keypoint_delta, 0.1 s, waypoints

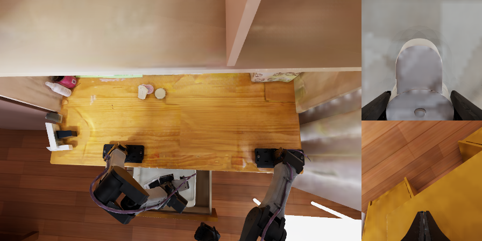R 9 948 -343, -24 95 21, -82 -31 49, 0. L -154 954 -157, -5 100 2, 23 3 -97, 55. Camera 1037, -10 98 18, 99 10 0

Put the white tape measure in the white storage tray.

R499499499501501502501501502 L501532495503497536520501457
